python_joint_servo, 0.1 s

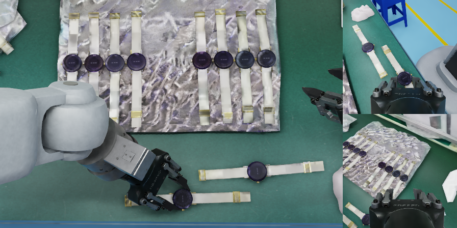R joints 48 33 -114 108 99 -20 6, 521 -223 169, 47 33 -82, 57 -82 0, 48. L joints -18 -65 104 -83 -49 -5 36, 355 -20 14, -28 -52 -81, -88 47 0, 35. Camera 309 -8 855, 23 1 -97, 1 -100 -1
right.servo_j([0.840, 0.582, -1.998, 1.878, 1.733, -0.348, 0.100])
right.gripper.move(0.048)
left.servo_j([-0.313, -1.138, 1.821, -1.457, -0.851, -0.094, 0.630])
left.gripper.move(0.035)

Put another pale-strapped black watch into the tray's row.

left.servo_j([-0.347, -1.121, 1.818, -1.491, -0.860, -0.079, 0.641])
left.gripper.move(0.022)
